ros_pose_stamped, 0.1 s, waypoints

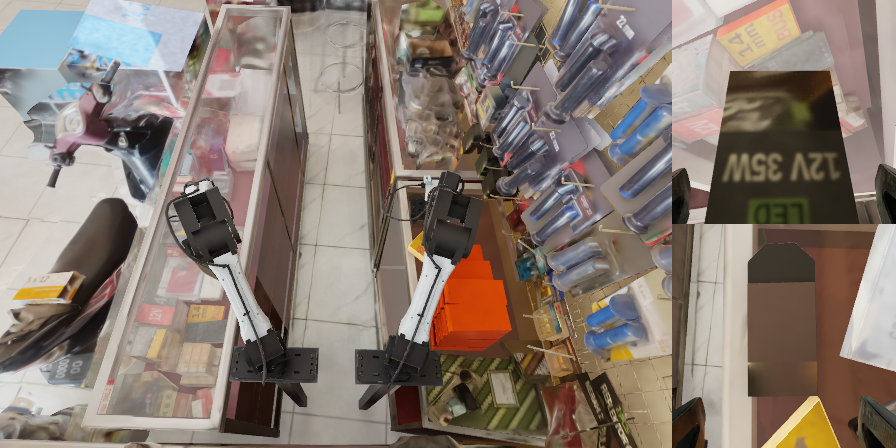R 500 -285 102, 49 2 -87, 4 -100 0, 78. L 286 383 127, -47 20 -86, -43 -90 2, 93. Camera -154 13 1119, 51 0 -86, 2 -100 2
right_pose: {position: {x: 0.5001, y: -0.2846, z: 0.1022}, orientation: {x: -0.968, y: -0.019, z: -0.252, w: 0.005}}
right_gripper: {position: 0.0780}
left_pose: {position: {x: 0.2857, y: 0.3826, z: 0.1267}, orientation: {x: -0.940, y: 0.213, z: 0.261, w: 0.048}}
left_gripper: {position: 0.0930}

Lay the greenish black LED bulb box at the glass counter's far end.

right_pose: {position: {x: 0.5006, y: -0.2850, z: 0.1032}, orientation: {x: -0.968, y: -0.020, z: -0.252, w: 0.005}}
right_gripper: {position: 0.0785}
left_pose: {position: {x: 0.2850, y: 0.3822, z: 0.1265}, orientation: {x: -0.940, y: 0.215, z: 0.260, w: 0.045}}
left_gripper: {position: 0.0814}
